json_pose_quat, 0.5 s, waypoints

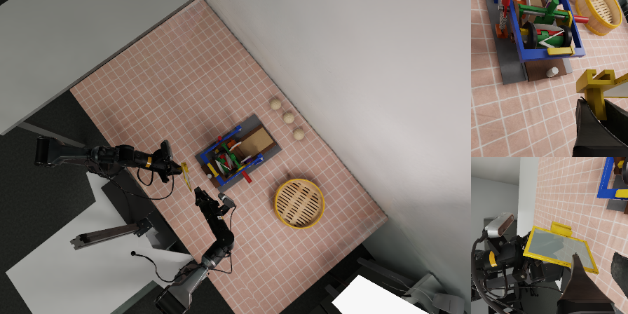R 260 -69 239, 11 88 -46, 13 -47 -87, 35. L 243 60 204, 46 -55 -70, -32 -83 45, 16. Camera 341 -178 1400, 9 11 -99, 78 -63 0
{"right": {"position": [0.260, -0.069, 0.239], "rotation": [0.513, -0.854, -0.026, -0.080], "gripper": 0.035}, "left": {"position": [0.243, 0.060, 0.204], "rotation": [0.273, 0.917, -0.090, 0.276], "gripper": 0.016}}

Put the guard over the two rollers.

{"right": {"position": [0.271, -0.078, 0.228], "rotation": [0.421, -0.896, -0.037, -0.139], "gripper": 0.034}, "left": {"position": [0.253, 0.066, 0.189], "rotation": [0.326, 0.927, 0.090, 0.165], "gripper": 0.000}}
